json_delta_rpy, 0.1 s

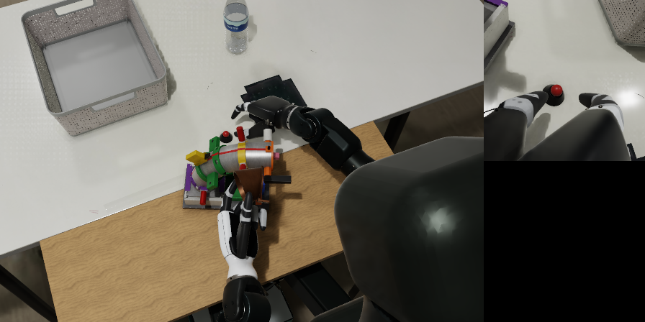R 626 -55 51, 33 70 -63, 94 -17 31, 32, tips -21 48 217, -14 95 211, -21 60 145, -42 70 137, -64 81 133. L 377 24 242, 63 -31 71, 75 1 -66, 69, tips 22 70 187, 15 157 183, 26 99 132, 45 106 120, 66 117 112. Camera -4 184 1107, 44 -18 -88, -38 -93 0

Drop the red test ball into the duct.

{"right": {"position": {"x": 0.2, "y": 0.8, "z": -0.9}}, "left": {"grip": 0.23}}
